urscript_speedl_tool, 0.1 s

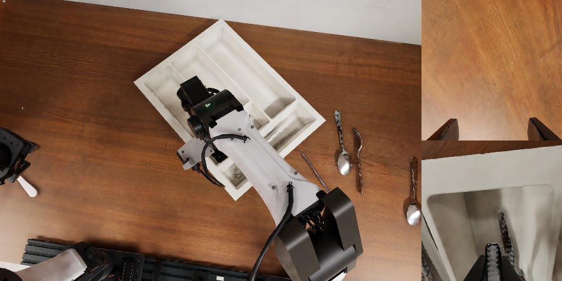R 25 667 174, 10 99 6, -58 0 81, 9. L -417 616 136, 6 97 25, 52 -25 82, 45. Camera 747, 0 96 27, 100 0 0

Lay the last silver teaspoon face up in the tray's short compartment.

speedl(in_tool([0.013, -0.005, 0.061, 0.12, -0.13, -0.07]), a=5) # right
rq_move(255) # right
speedl(in_tool([0.043, -0.090, 0.031, 0.24, 0.09, 0.07]), a=5) # left
rq_move(131) # left
